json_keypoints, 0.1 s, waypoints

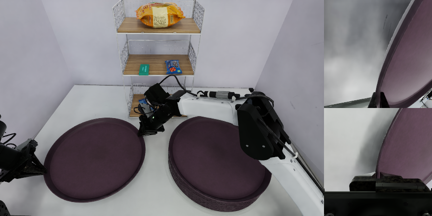R 352 94 58, 2 62 -79, -45 71 55, 7. L 176 393 75, 11 -48 -87, 46 -75 47, 5. Camera -84 5 589, 75 0 -66, 1 -100 1
{"right": {"points": [350.2, 19.6, 152.7, 358.4, 84.3, 51.0, 346.1, 103.5, 65.9]}, "left": {"points": [162.7, 450.4, 179.4, 181.9, 383.0, 81.1, 170.1, 402.0, 69.1]}}

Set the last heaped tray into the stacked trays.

{"right": {"points": [344.3, -8.6, 228.3, 353.9, 55.1, 126.5, 345.0, 69.7, 136.9]}, "left": {"points": [165.6, 426.4, 238.6, 183.1, 356.6, 142.0, 174.1, 371.4, 131.8]}}
